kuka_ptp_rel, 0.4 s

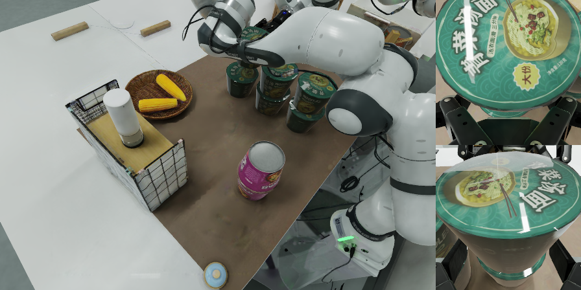R joints 7 47 33 -73 53 141 -95, 684 172 202, 9 90 -42, 100 -10 0, 88. L joints 13 38 -21 -65 -24 93 100, 696 256 203, -12 -57 -81, -98 17 3, 88. Camera 250 923 755, 34 -44 -83, -72 -69 7

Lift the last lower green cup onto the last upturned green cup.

R: PTP_REL {A1 1.44, A2 2.83, A3 0.08, A4 2.00, A5 -0.37, A6 1.01, A7 -0.57}
L: PTP_REL {A1 1.34, A2 -0.63, A3 -0.10, A4 -3.95, A5 -0.15, A6 2.88, A7 2.17}
L: GRIP(87.9)
